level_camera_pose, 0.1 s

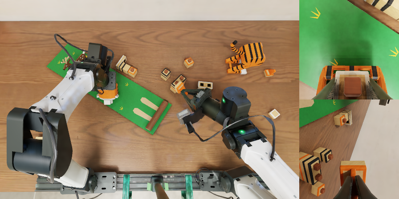R 123 600 232, -65 42 64, -34 -91 26, 5. L -173 705 315, 1 96 29, 100 0 -1, 31. Camera 784, 0 95 33, 100 0 0
R531650308435542564466409526005 L457676329501596529600500499031

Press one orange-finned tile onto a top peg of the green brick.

R531650308435542564466409526000 L457676330500595531600500499000
